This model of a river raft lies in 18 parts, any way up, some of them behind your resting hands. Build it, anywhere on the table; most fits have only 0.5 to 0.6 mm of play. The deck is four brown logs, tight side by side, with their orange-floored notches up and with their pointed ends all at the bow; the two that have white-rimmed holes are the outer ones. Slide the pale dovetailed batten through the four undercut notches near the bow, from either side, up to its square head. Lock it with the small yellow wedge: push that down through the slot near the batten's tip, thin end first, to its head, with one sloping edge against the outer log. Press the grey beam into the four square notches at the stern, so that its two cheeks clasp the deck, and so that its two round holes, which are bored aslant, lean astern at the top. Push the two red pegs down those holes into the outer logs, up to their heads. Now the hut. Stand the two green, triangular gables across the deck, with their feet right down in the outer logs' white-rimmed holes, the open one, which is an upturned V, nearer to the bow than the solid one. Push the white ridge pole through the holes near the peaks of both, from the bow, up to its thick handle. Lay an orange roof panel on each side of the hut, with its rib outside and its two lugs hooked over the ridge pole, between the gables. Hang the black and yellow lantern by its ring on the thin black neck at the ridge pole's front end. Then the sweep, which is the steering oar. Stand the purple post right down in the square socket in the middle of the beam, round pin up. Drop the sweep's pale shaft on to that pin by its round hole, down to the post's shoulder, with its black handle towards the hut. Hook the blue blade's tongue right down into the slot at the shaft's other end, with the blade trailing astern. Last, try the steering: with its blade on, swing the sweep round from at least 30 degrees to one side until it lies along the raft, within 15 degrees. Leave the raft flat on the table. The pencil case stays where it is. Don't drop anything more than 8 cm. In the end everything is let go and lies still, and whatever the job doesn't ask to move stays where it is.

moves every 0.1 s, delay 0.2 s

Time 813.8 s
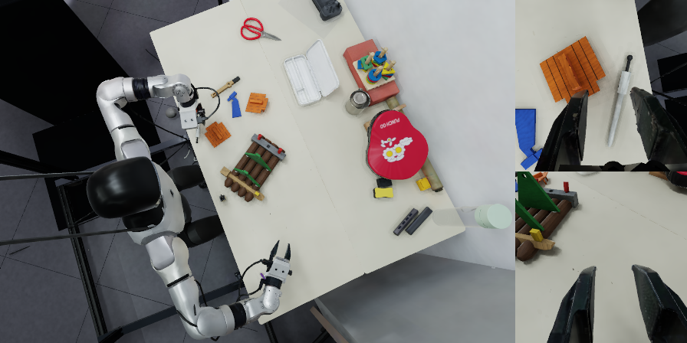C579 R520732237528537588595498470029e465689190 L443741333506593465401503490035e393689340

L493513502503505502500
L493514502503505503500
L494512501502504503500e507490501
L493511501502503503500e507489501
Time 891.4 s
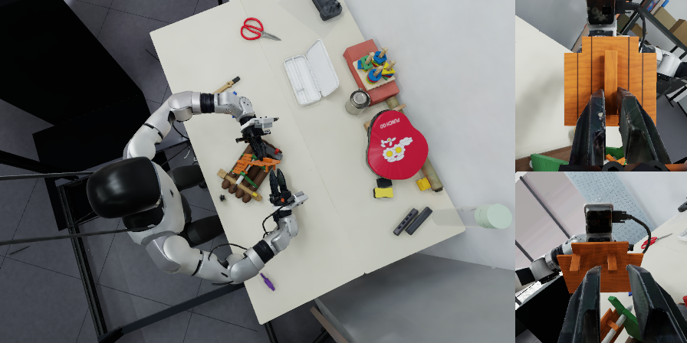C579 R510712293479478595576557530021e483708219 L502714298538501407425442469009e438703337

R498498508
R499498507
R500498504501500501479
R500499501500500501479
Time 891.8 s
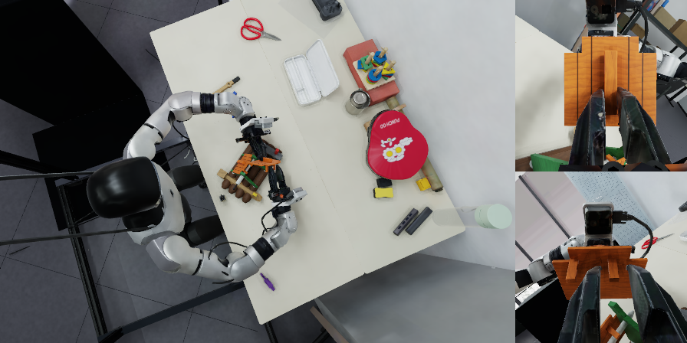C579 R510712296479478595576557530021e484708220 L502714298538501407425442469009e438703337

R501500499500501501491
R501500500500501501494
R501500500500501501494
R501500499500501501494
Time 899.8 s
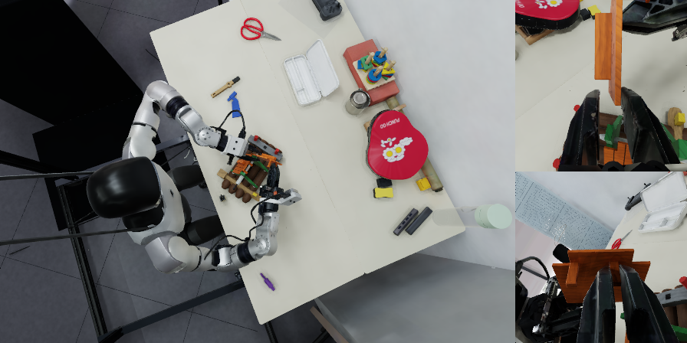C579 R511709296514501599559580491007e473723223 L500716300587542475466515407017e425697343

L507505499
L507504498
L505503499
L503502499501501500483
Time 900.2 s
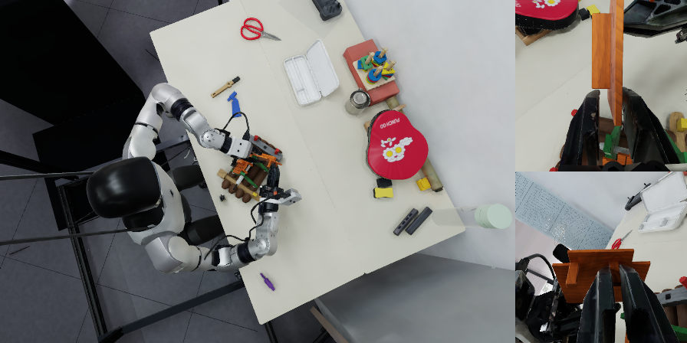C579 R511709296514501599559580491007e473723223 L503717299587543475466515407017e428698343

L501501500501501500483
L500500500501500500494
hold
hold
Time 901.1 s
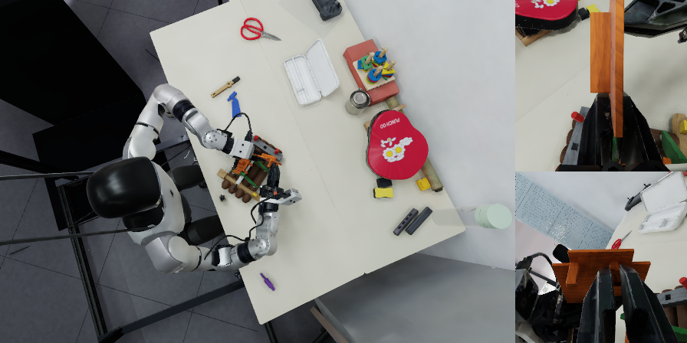C579 R511709296514500599559580491006e473723223 L503718299587543475465516407002e429699342

R500500500500500500514
R500500500500500500511
R500500500500500500508
L500500497
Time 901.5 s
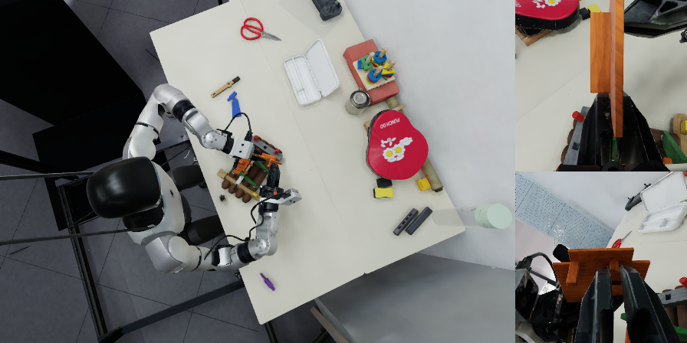C579 R511709296514500599559580491016e473723223 L504718300587543477467516407002e429699342

L500500497
L500500498
R503497494
R505495487
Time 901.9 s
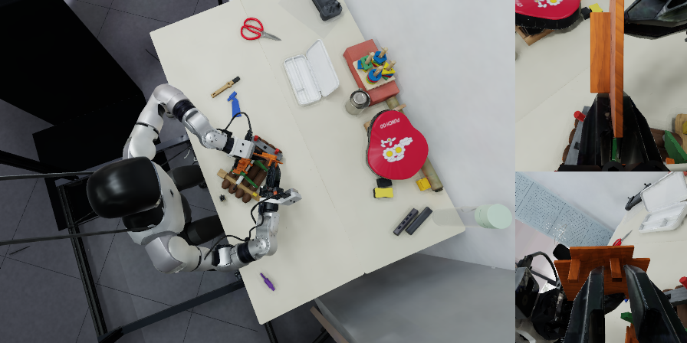C579 R511709296514500599559580491016e473723222 L504718299587543476466516407002e429698342

R504495489
R503493489502499500505
R503493490501499500505
R504493488e502498500
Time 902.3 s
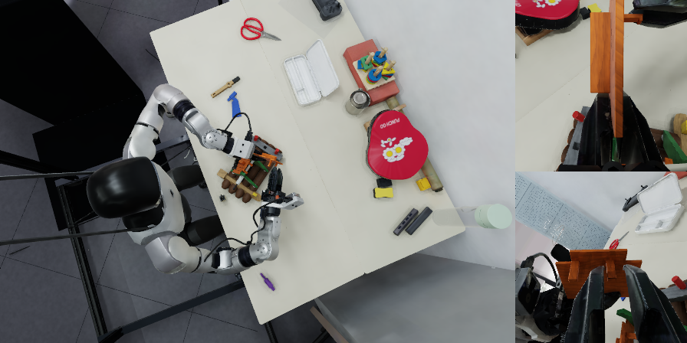C579 R513708292514501599560580491018e474722221 L504718299587543476466516407002e429699342

R503494491e502499503
R504496491
R505499491
R504497492
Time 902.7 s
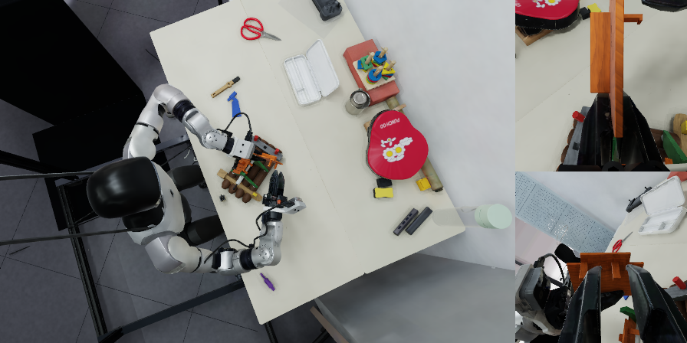C579 R514706289513500599560580492020e475721220 L504718299587543476466516407002e429699342

R503497493
R502497495
R501497497
R500497499
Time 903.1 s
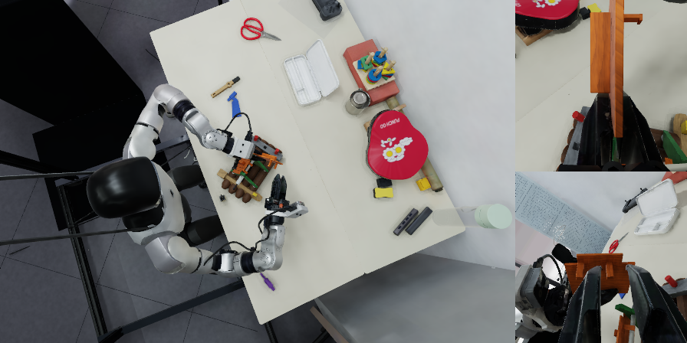C579 R515706286514501599560579490020e475720219 L504718299587543476466516407002e429699342

R500498500
R500498500
R500498500
hold
hold
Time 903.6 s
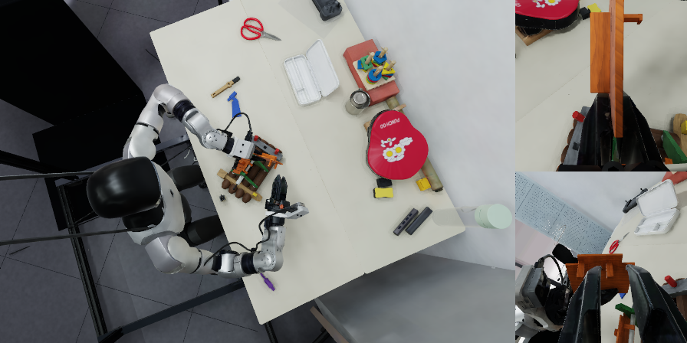C579 R515706286514501599560580491020e475720219 L504718299587543476466516407002e429699342

hold
hold
hold
R499493500501497493511 L499497499502506499498
R497487499502494485511 L498493498504511498498
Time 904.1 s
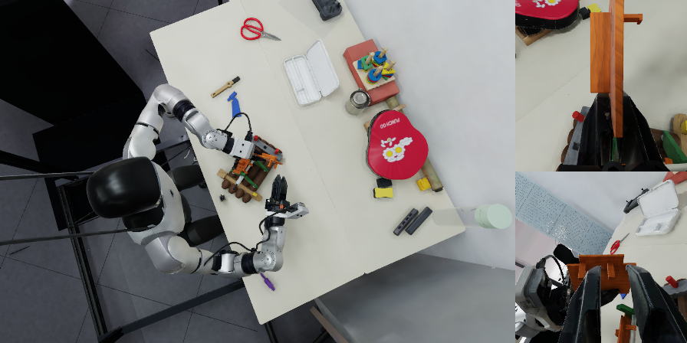C579 R515705286514501599560580491020e476719219 L504718299587543476466516407002e429698342

R498488499501494479507 L497492499506516496498
R498489499501493478500 L497494498507518495498
R498488500501493477500 L496495497507520494498
R498489499501493477500 L495497496507520494498
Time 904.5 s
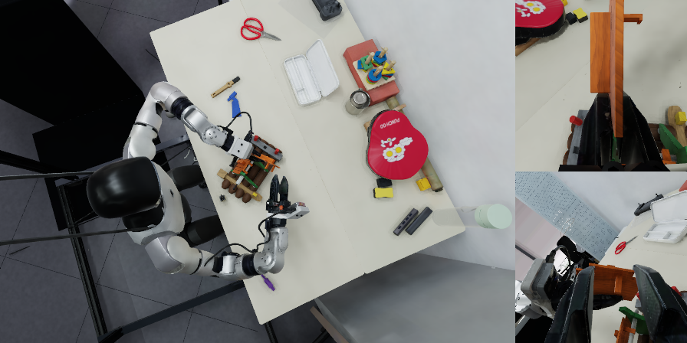C579 R514699286504494600575567501031e477716217 L502717297582543462450520416002e427696343

R497491499501493477500 L493501496508520495498
R496491499501493477500 L492502495508520495498
R497491498501493477500 L491504495508521495498
R497492498501493478500 L491504496507521495498
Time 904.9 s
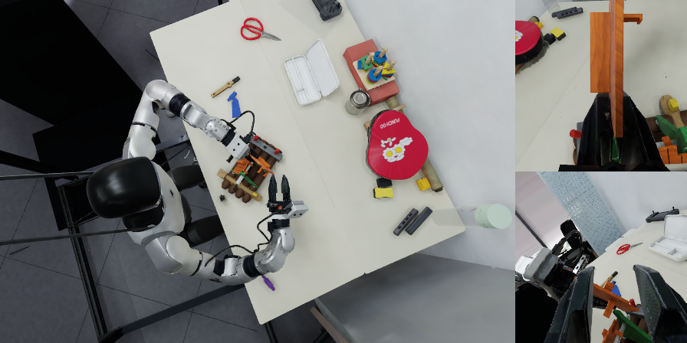C579 R511694285492492599589545511031e480712216 L499716295573541446433529432002e424695344

R498493497501494477500 L490505496507521495498
R497494497502493477500 L490505496508520495498
R497495497502493477500 L490506495508520495498
R497496497502494477500 L490506494507521495498
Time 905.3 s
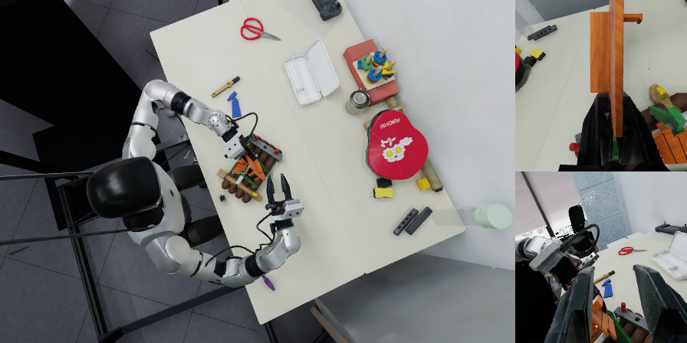C579 R509690285479492598595520522031e481709215 L496717293560542432420538453002e424696344

R497497497501494477500 L491505495507521495498
R497497497501494476500 L491505496507521495498
R496498497501493476500 L492504496507521495498
R496499496501494476500 L492504497507521495498
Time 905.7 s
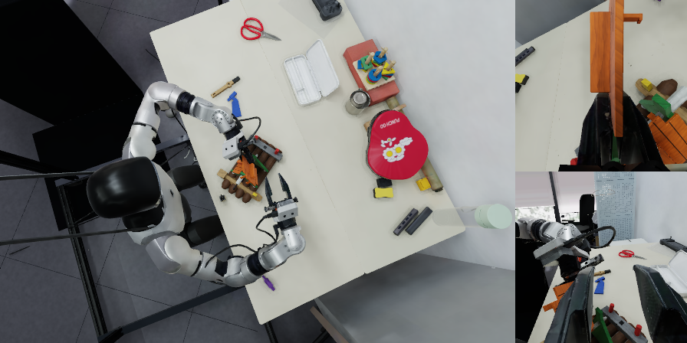C579 R506687284468495595595494532031e483707216 L492719291544545422414545477002e426698343

R496500497502493477500 L493504498507521495498
R496501497502493477500 L494503499507521496498
R496502498502493477500e504491501 L497502501505513497498
R495504497501493477500e503490499 L499501502503506498498
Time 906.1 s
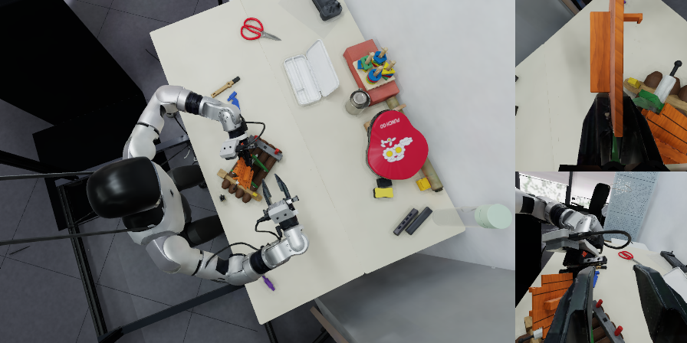C579 R504685282458502591586468541031e484705218 L490721289525549417414550504002e431699342

R494504497502493477500 L499500502
R493503498503492478500
R494504498503492477500
R495506499501493477500
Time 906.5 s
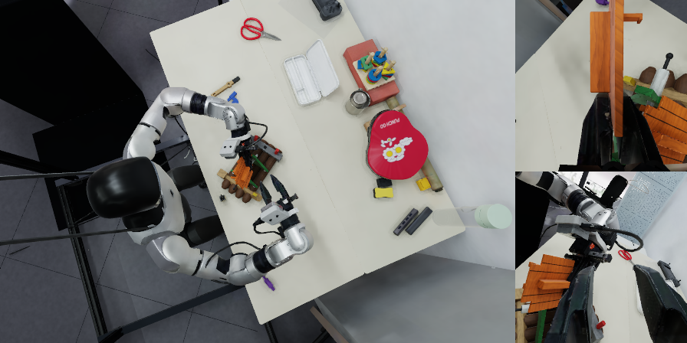C579 R501686281451511586570446547031e485702218 L489721290522551417415552509002e433700341

R495508498502492477500
R494507498503492478500
R494509498503492478500
R494510499503492479500
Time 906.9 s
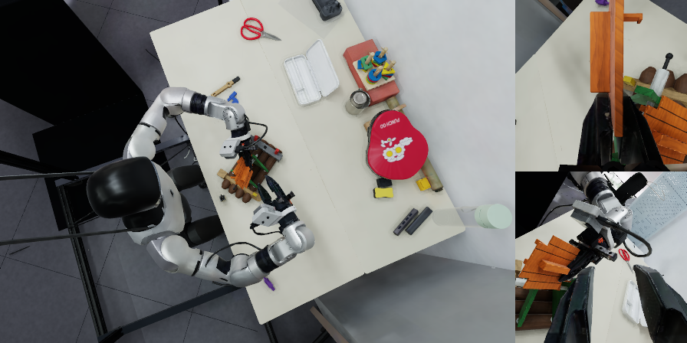C579 R498688280448524582548428551031e486697218 L489721290522551417415552509003e433700341

R494510499503491478500
R495511499503491478500
R495512499503492478500
R496514499503492479500
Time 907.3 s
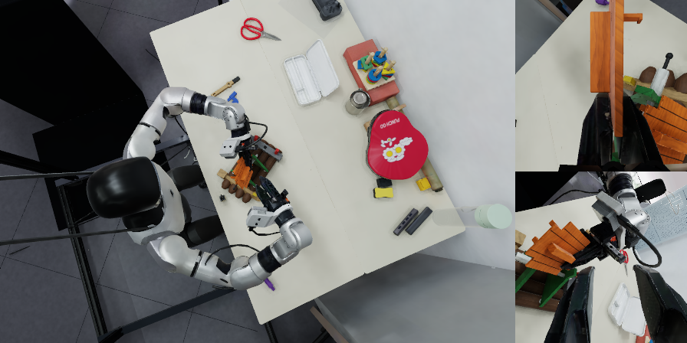C579 R495691280447535577521418552031e487693218 L489721290522551417415552509003e433700341

R496514500502492478500
R497516500502492477500
R497517501502492477500
R498517501502493477500
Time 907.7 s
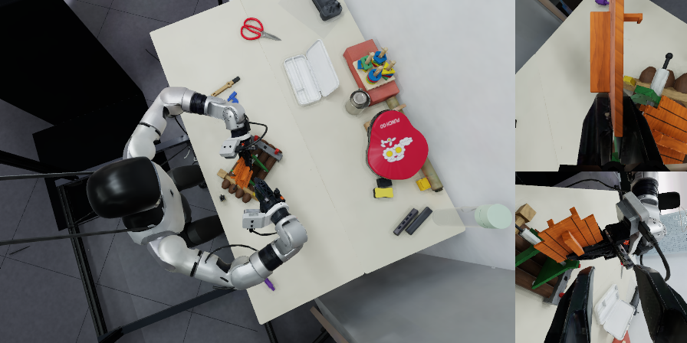C579 R493695280449546573495414550031e488691219 L489721290522551417415552510003e433700341

R498518501502493477500e500495500
R498518501502493478500e500495499
R499516500501494485500
R499512503500497491500
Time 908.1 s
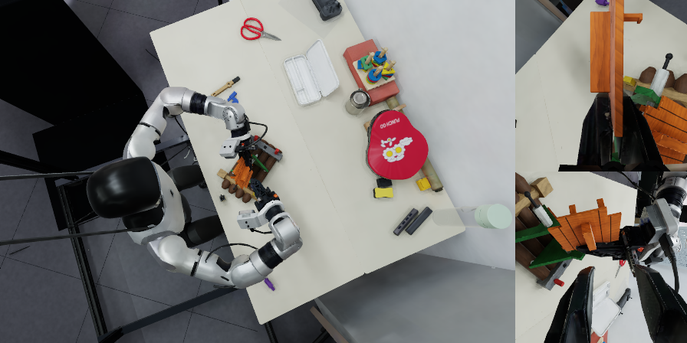C579 R491700280456556570467417545031e488691220 L489721290522551417415552509003e433700341

R498509505500498495500
R498509505500499496500
R498508505501499497500
R499507505501500497500
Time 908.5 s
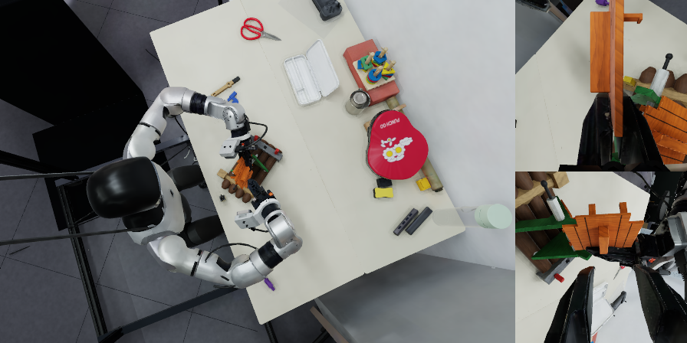C579 R490704281457559568458420544031e488691220 L489721290522551417415552509003e433700341

R499507505501500496500
R500505504500500497500
R500503503
R501501502
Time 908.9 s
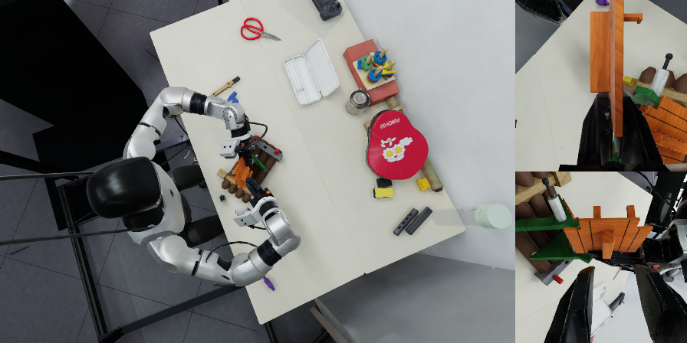C579 R489707282459560568455421543031e488693220 L489721290522551417415552509003e433700341

hold
hold
hold
hold
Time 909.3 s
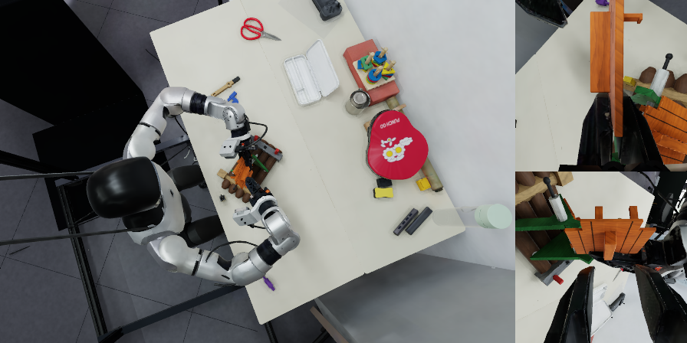C579 R489707282459561568455422543031e488694221 L489721290522551417415552509003e433700341

hold
hold
hold
hold
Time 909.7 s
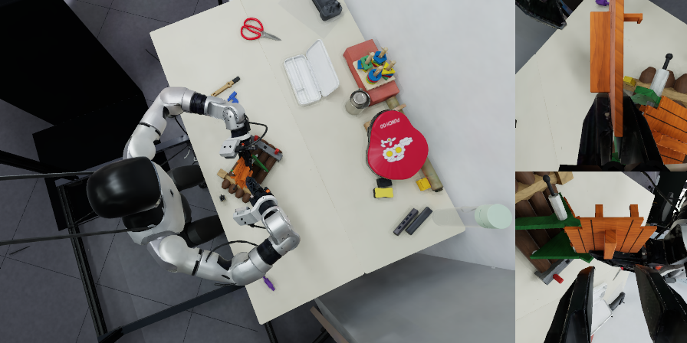C579 R490707283459561568455422543031e488695221 L489721290522551417415552509003e433700341

R496505505500501500493
R494509509501502500493
R492511511501502500495
R495507507
R496505506
R496505506
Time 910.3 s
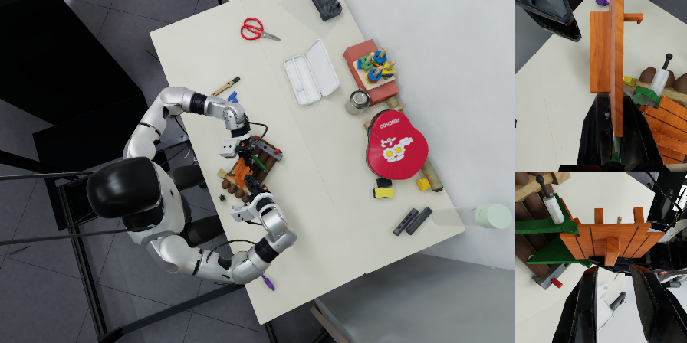C579 R488710286461560570456421543025e487698221 L489721290522551417415552509003e433700341

R496506506
R496506505
R496506505
R496506505
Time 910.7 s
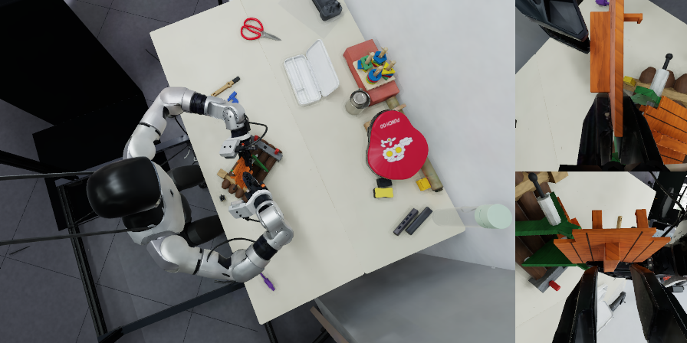C579 R486711288461560570456421543025e487700222 L489721290522551417415552509003e433700341

R497505504
R498503502499500500475
R499502500499500500475
R499501500500499500488
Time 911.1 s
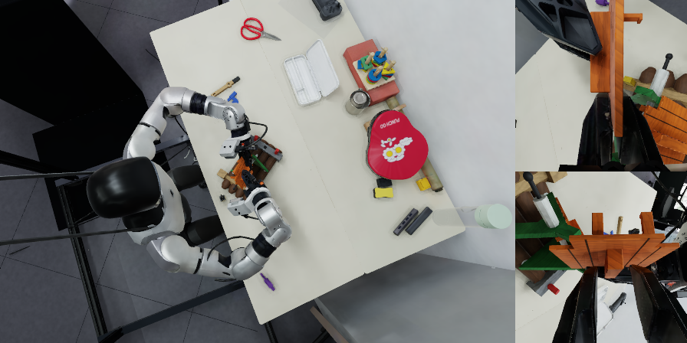C579 R486713289461560570456421543012e487701223 L489721290522551417415552509003e433700341

R498500500500499501491
R498500500500499501491
R498500500500499501491
hold
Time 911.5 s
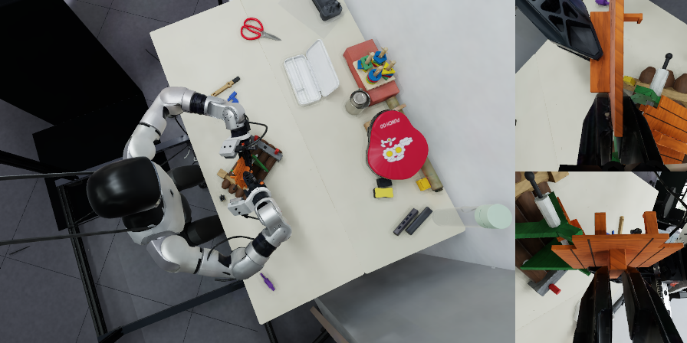C579 R486713289461560570456421544009e487701223 L489721290522551417415552509003e433700341

hold
hold
hold
L500500500500499500514
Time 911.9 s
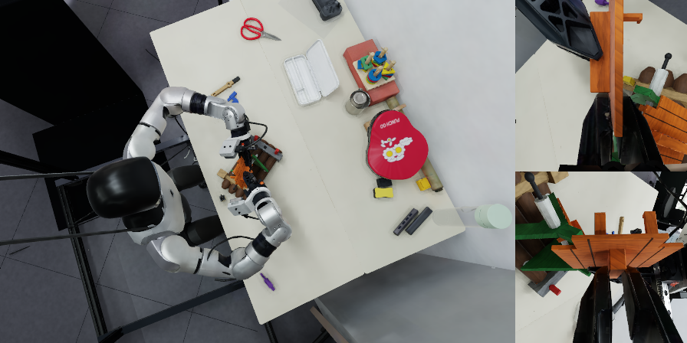C579 R486713289461560569457421544009e487701223 L489721290522551417415552510003e433700341

L500500500500499500510
L500500500500500500507
hold
L500502501
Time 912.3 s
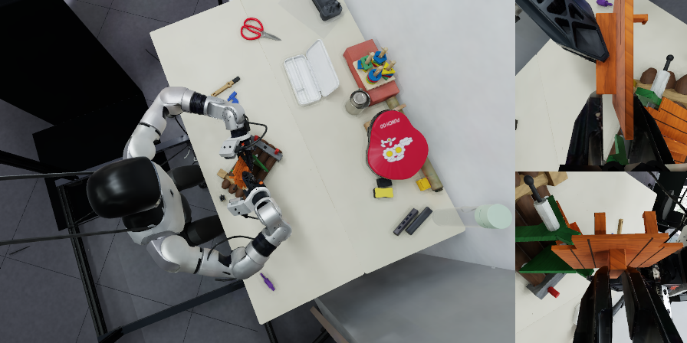C579 R485713289460560569456421543009e487701223 L489721290522551417415552509012e433700341

L500501501
L501501508
L501500515
L501500513
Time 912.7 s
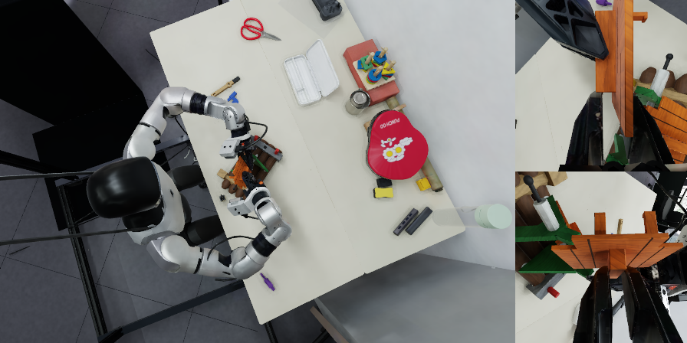C579 R485713289460560569456421543009e487701223 L489721290522551417415552510012e433700341

L501498512499499500505
L501498512499499500505
L502498514
L502498512
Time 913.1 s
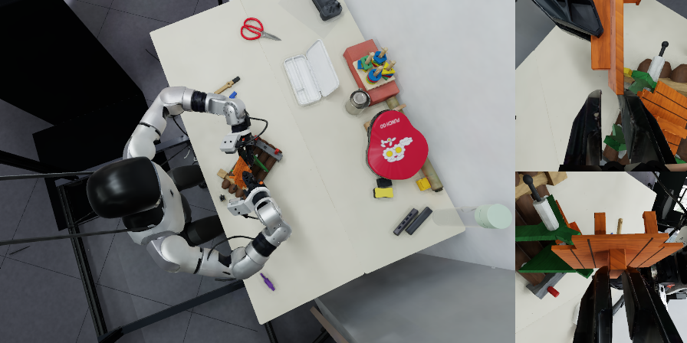C579 R485713289460560569456421543009e487701223 L489721295522552417415551510016e433700341

L502498510
L501498509
L501498509
L501498508
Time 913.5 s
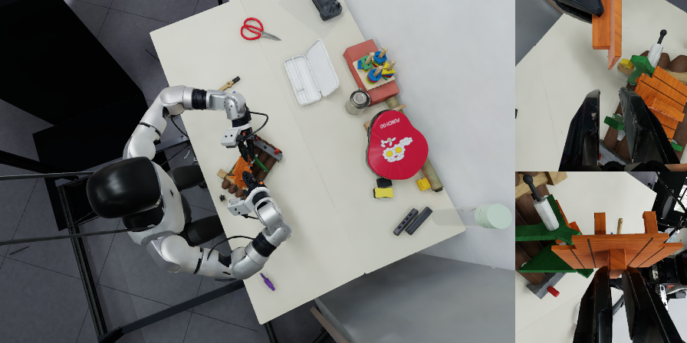C579 R485713289460560569456421543009e487701223 L490721299522552417415551509016e433700341

L501498505
L501498502
L500498500
L500498500
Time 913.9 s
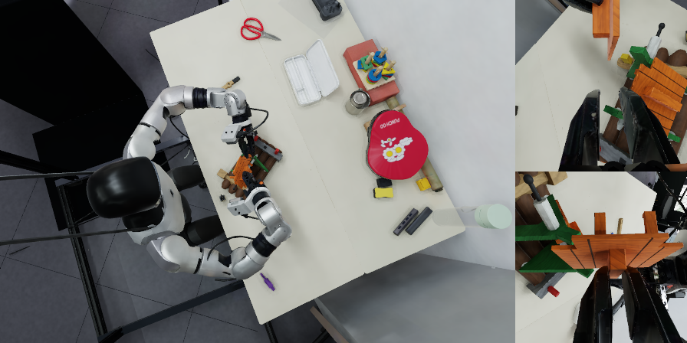C579 R485713289460560569456421543009e487701223 L490721301522552417415551509016e433700341

L500498500
L500498500
hold
hold
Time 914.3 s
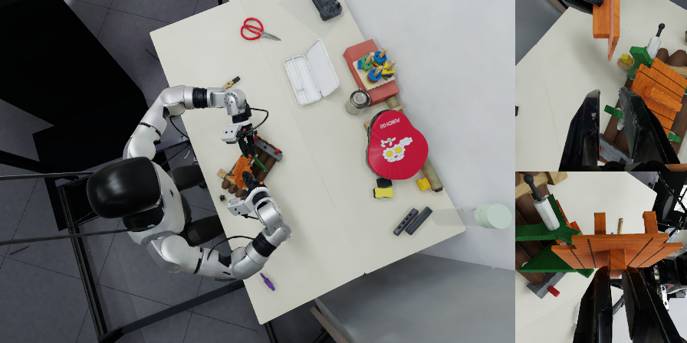C579 R485713289460560569456421543009e487701223 L490721301522551417415552509016e433700341

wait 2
R501494500496504501491 L498501506497493503500
R503488500492509503492 L496502512494486505500
R503487500488512505491 L493504518492482507500
R503490501487514508491 L492503519491482506500
